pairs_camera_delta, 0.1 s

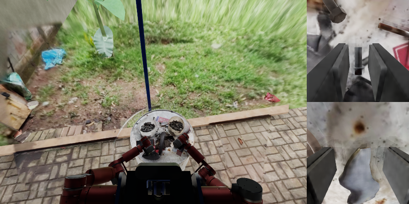R 249 438 1289, 3 65 76, -51 66 -55, 51. L -67 405 1329, 1 45 89, 99 -10 4, 20. Camera 1292, -3 -66 -75

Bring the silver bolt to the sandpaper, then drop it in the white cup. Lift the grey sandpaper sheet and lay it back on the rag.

R: position x=+0 y=+5 z=+4 rotation rx=-0.1 ry=+0.0 rz=+0.0 grip=+1 | L: position x=-1 y=+4 z=+7 rotation rx=-0.1 ry=-0.1 rz=+0.0 grip=-1
